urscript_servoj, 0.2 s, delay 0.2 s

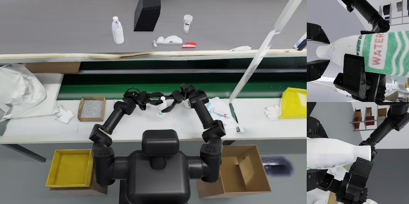R joints -46 -28 36 -64 -34 0 103, 442 -45 204, -46 86 -21, 88 47 0, 60. L joints -45 23 -43 -73 -117 1 79, 451 -53 304, -31 -85 42, 94 -34 0, 36. Camera -160 42 1263, 52 -3 -85, -3 -100 2
servoj([-0.7997, -0.4957, 0.6308, -1.1245, -0.5855, -0.0031, 1.7946]) # right
rq_move(113) # right
servoj([-0.7768, 0.4046, -0.7484, -1.2676, -2.0448, 0.0154, 1.3707]) # left
rq_move(170) # left

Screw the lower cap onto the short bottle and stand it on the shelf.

servoj([-0.6604, -0.6850, 0.6372, -1.4312, -0.6922, 0.0835, 1.4674]) # right
rq_move(209) # right
servoj([-0.6361, 0.5389, -0.7518, -1.5317, -2.0555, 0.1125, 1.0638]) # left
rq_move(156) # left
